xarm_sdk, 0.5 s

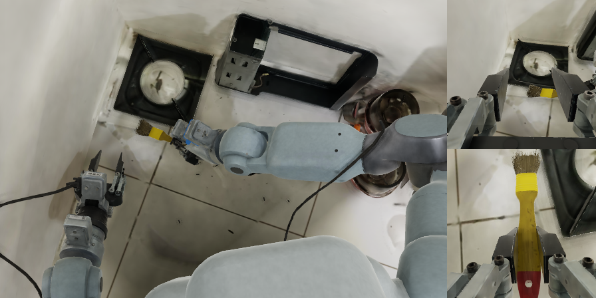R 397 106 90, 29 46 -84, 84 -54 -1, 18. L 348 239 292, 84 -22 -50, -25 -97 0, 42. Camera 106 40 1459, 19 -3 -98, -15 -99 0
right.set_servo_cartesian([397.0, 106.3, 89.6, -179.3, -32.8, 56.7])
right.set_gripper_position(152)
left.set_servo_cartesian([347.6, 239.1, 292.2, -179.8, -59.7, -14.7])
left.set_gripper_position(354)

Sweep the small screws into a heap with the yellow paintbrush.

right.set_servo_cartesian([373.7, 63.5, 107.6, -180.1, -22.9, 60.4])
right.set_gripper_position(0)
left.set_servo_cartesian([347.5, 239.3, 292.0, -179.8, -59.7, -14.7])
left.set_gripper_position(355)
